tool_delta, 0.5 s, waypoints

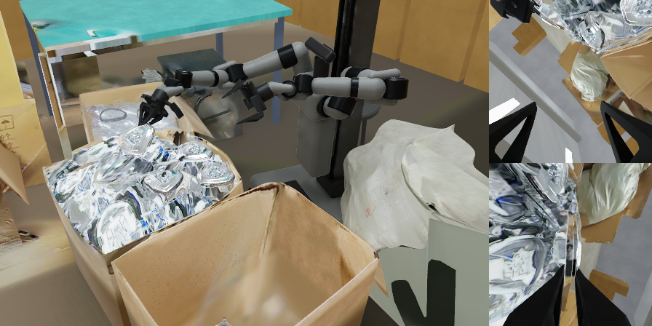R -342 798 1390, -44 50 -74, -25 -86 -44, 14. L -38 701 1321, -85 28 -44, 48 74 -46, 89. Camera 1514, 0 56 83, 100 0 0

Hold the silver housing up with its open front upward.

R501503498500501500486 L503499502501500501500
